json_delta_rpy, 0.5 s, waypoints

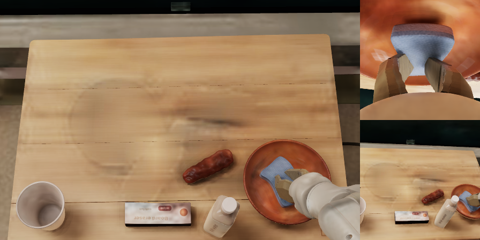R 538 -253 50, 51 30 -81, -50 86 0, 65. Camera 145 -1 1326, 39 -1 -92, -2 -100 0

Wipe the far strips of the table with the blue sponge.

{"arm": {"position": {"x": 0.3, "y": -1.9, "z": 28.0}, "rotation": {"roll": -0.1, "pitch": -0.2, "yaw": -0.1}, "grip": 0.41}}
